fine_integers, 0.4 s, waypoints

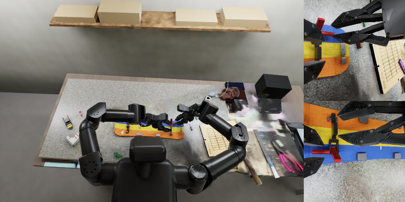R 466 -202 69, 1 49 -87, 100 -2 0, 23. L 414 -144 81, 7 -70 -71, -99 2 -12, 40. Camera -151 -37 1344, 53 2 -85, 5 -100 0
46620,-20220,6910,-19541,-19090,-5126,2283,41407,-14374,8141,17391,-18673,8339,3954

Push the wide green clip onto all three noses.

46679,-20272,6917,-19538,-19118,-5137,2382,44058,1209,10452,15645,-21675,9073,4109
